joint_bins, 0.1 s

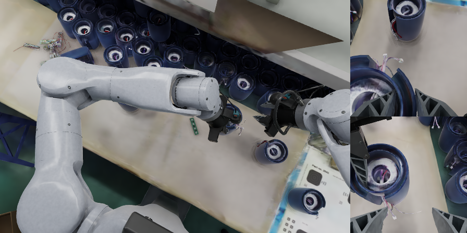R joints 29 -38 -34 -96 63 31 51, 440 -115 308, 9 49 -87, 98 -18 0, 40. L joints 13 -53 -5 -108 -65 59 -19, 371 -54 232, 9 -50 -86, -98 -19 1, 17. Camera 153 19 1008, 22 11 -97, 45 -89 0

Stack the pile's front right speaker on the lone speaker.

128 128 128 128 127 128 128 124 127 124 128 130 123 129 133 0
